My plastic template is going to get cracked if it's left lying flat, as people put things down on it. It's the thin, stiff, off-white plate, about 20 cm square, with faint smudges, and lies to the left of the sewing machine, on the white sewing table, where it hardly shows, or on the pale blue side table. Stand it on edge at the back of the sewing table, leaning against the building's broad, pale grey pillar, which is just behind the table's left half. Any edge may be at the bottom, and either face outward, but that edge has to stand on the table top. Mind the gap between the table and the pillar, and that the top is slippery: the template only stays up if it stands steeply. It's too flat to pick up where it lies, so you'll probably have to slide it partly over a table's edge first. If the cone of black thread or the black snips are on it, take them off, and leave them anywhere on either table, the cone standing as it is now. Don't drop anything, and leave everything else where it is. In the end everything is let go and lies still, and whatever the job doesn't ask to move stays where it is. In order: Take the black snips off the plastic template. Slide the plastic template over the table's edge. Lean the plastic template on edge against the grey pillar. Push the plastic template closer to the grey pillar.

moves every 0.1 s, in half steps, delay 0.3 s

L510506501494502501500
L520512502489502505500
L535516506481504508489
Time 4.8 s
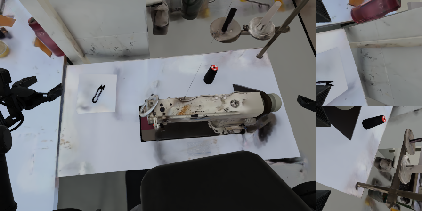C572 R643658322455559567583499556108e625628205 L396658330525558578596498471108e404629204

L550522506474506511489
L557522511472508513483
L561526512472508513488
L561524512470508512486
L561524512470508512490
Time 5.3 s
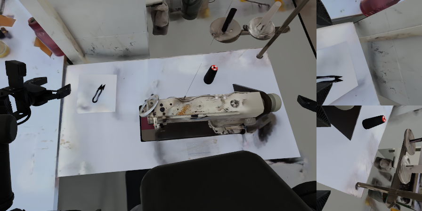C572 R643658322455559567583499556108e625628205 L405665330522574564595499469097e401626214

L553520515472506513486
L547518512477506509490
L533512510483504508494
L517508508485502508492
L517508506487502506493
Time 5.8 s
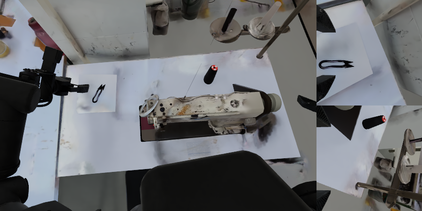C572 R643658322455559567583499556108e625628205 L420672332517590541593499463077e400619234

L511506505491502507495
L510506503491502505500
L510506503492502503500
L505502505
L508502503496500501500
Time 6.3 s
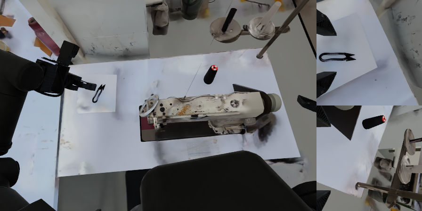C572 R643658322455559567583499556108e625628205 L425675332513594531592500462070e399610245

L512504501494500503500e503482521
L512504503494502503500
L505500505
hold
hold
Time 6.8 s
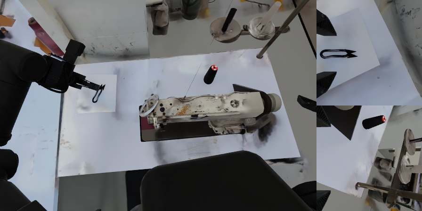C572 R643658322455559567583499556108e625628205 L427676333512596526592499461070e400606249

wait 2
L500522502500500500493
L502544500500500500493
L502568496500500500489
L501572494498500500492e497504494
L501566490498502500495e498500498
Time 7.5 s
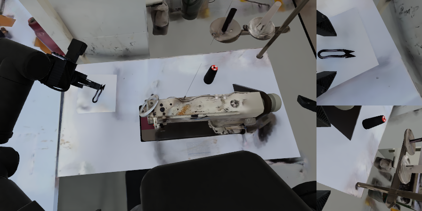C572 R643658322455559567583499556108e625628205 L427680334511596526592500461065e400606250

L495538495
L496530498
L498532498
L501534494
L502528496
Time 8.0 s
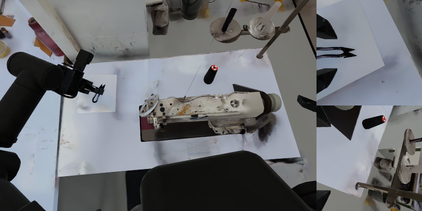C572 R643658322455559567583499556108e625628205 L427692334511596526592500460058e400608249

L500520496e500494504
L502516498e499492506
L496512501
L498514502
L498516500
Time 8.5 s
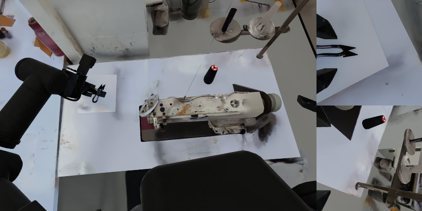C572 R643658322455559567583499556108e625628205 L428699333512596525592499460058e401609249

L500516498
L500512496498500500460
L502506498500500500460
L500502498500500500460
L498504498500500502478
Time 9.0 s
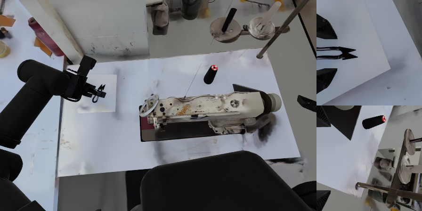C572 R643658322455559567583499556108e625628205 L428701333511596525592500460048e401609249

L499506496500500502481
L499506496498500500481
L499504496498500500481
L499504496
L499504496
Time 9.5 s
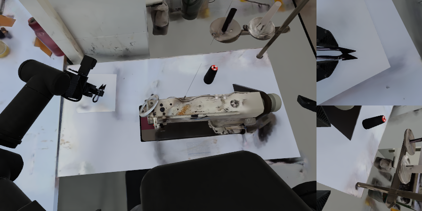C572 R643658322455559567583499556108e625628205 L428701334512596526592500460027e401609250

L499504496
L499504496
L499504496
L499504496
L499504496
L499504496
L499504496
L499504496
L499504496
L499504496
L499504496
L499482496
L499458496
L473448503502494500490
L448448512504490499490
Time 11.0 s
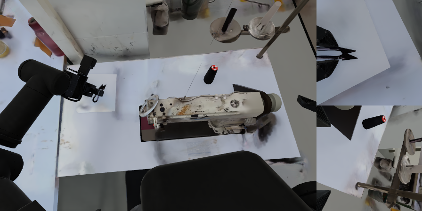C572 R643658322455559567583499556108e625628205 L428701333511596525592500460027e401608249

L449464506502492500490
L445478505502490500490
L437488504502488498490
L421490504504486500490
L455490506504492500490
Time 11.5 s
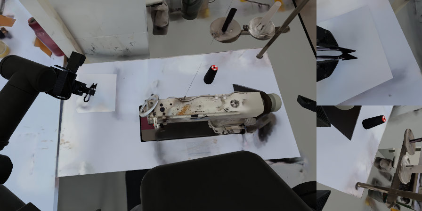C572 R643658322455559567583499556108e625628205 L418693331510596524594499465027e397604247

L457492505502492500490
L443494503502490498490
L421492502502488500490
L423492503502486500490
L429490505502486500490
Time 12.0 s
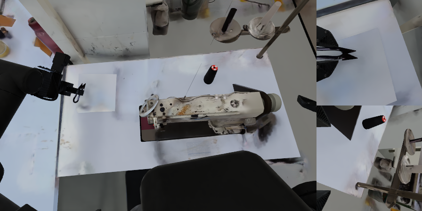C572 R643658322455559567583499556108e625628205 L405693331508596526596499473027e395602244

L425490505502488500490
L455490506504492500490
L455492504504492500490
L445494505502490498490
L423494501502486500490
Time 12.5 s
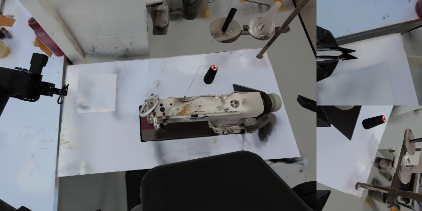C572 R643658322455559567583499556108e625628205 L385692329503596526599501485027e394600243

L427490505502488500490
L429492505502488500490
L429492507504486499490
L433504504502488498490
L443512503502490500490
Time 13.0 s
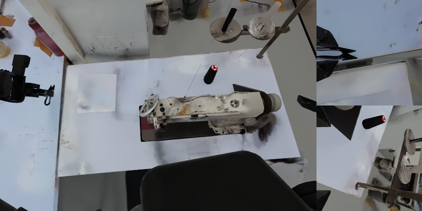C572 R643658322455559567583499556108e625628205 L368693328501596526600500495027e395599245

L459512507502492500490
L477518507
L493522509
L501522506
L500516502
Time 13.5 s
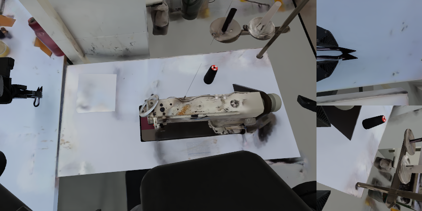C572 R643658322455559567583499556108e625628205 L355697328499596527600500503027e398601251

L500512504
L501512506
L503512504
L503512504
L501512504
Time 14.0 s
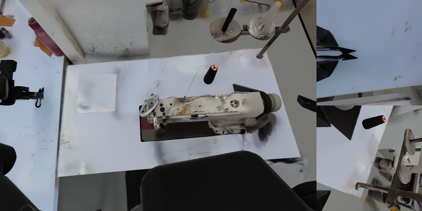C572 R643658322455559567583499556108e625628205 L355701328499596527600500503027e401603254

L503508504
L501502504502500500527
L501498506502500500527
L503498504502500498523
L503496504502500498509
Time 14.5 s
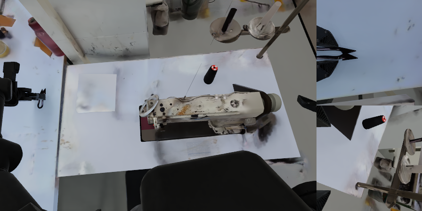C572 R643658322455559567583499556108e625628205 L355704328499596527600501503030e403604256

L503498504
L501498504
hold
hold
hold
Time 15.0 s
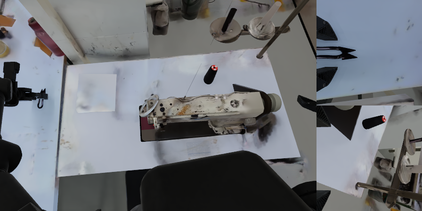C572 R643658322455559567583499556108e625628205 L355704328499596527600500503053e402604255

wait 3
L500476500
L500454500
L496420501
L501400504
L533404512
L565422516506502501500
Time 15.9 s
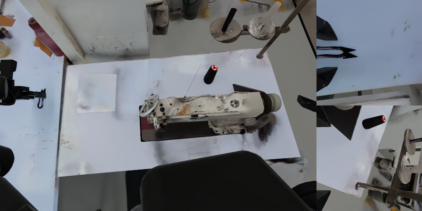C572 R643658322455559567583499556108e625628205 L356696328500596527600500503053e399601251

L578454518506504501500
L569482509504504500500
L572496507
L540498501
L544498503502502500505
